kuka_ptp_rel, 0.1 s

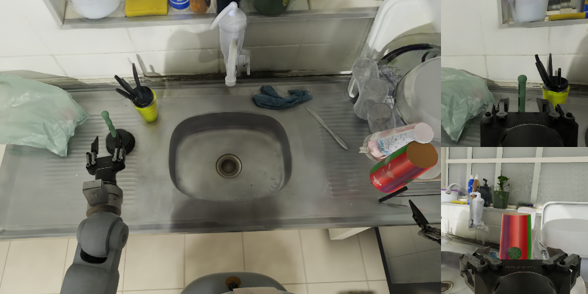R joints -147 58 83 120 58 25 -38, 286 -418 267, 94 33 -4, 33 -94 10, 102. L joints 95 -64 -39 -126 -32 26 -22, 497 356 162, 95 17 -28, 16 -99 -4, 51. Camera 100 56 955, 41 -1 -91, -4 -100 0

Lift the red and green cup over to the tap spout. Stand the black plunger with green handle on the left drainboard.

R: PTP_REL {A1 0.33, A2 -0.45, A3 -0.17, A4 0.09, A5 -0.18, A6 -0.26, A7 0.56}
L: PTP_REL {A1 -0.50, A2 0.13, A3 0.15, A4 0.47, A5 -0.08, A6 -0.01, A7 0.05}
L: GRIP(50.5)
